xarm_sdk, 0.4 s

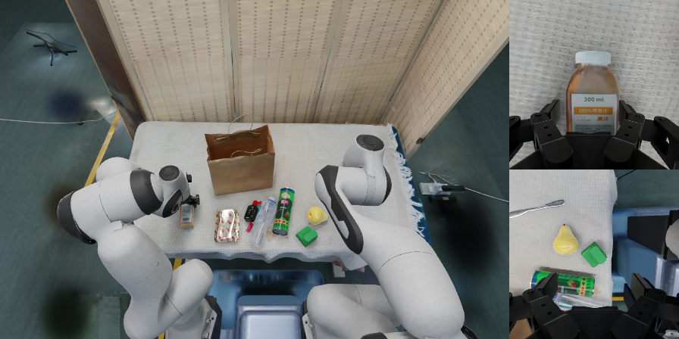R 326 -245 306, -4 3 -100, -100 2 4, 85. L 434 340 22, 10 2 -100, 13 -99 -1, 66. Camera -131 27 1205, 55 1 -84, 4 -100 1
right.set_servo_cartesian([326.3, -244.9, 306.4, 177.8, 1.6, -91.3])
right.set_gripper_position(850)
left.set_servo_cartesian([433.6, 339.7, 22.5, -179.5, -5.6, 7.4])
left.set_gripper_position(664)

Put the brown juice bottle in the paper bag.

left.set_servo_cartesian([445.8, 337.3, 22.4, -180.0, 11.5, 7.4])
left.set_gripper_position(663)
